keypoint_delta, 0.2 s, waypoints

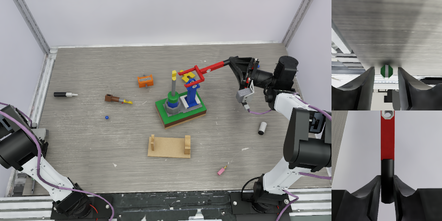R 225 719 620, -92 5 40, -7 -100 -3, 18. L -485 948 301, 2 95 -32, 100 0 6, 34. Camera 959, -1 86 51, 100 1 0

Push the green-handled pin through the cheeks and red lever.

R500500500499487500501514500 L500500500471500498529500502
